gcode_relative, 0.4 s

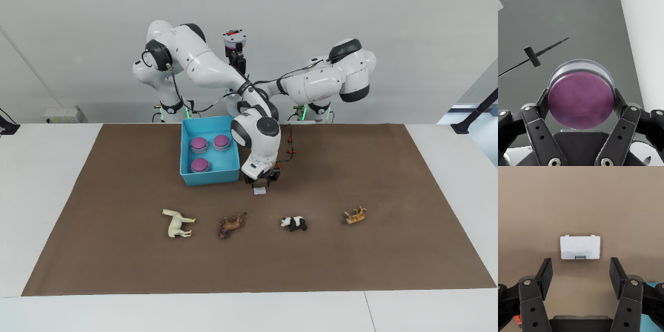R 547 49 54, -1 0 -100, 8 -100 0, 62. L 203 -49 478, 1 1 100, -92 -39 2, 80. Camera 1052 -27 891, -58 3 -81, 2 100 2

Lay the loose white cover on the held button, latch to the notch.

T1 G91 G1 X-1.1 Y-0.2 Z-21.1 A0.0 B0.0 C0.0 S62.0
T2 G91 G1 X0.0 Y0.0 Z0.0 A0.0 B0.0 C0.0 S39.5
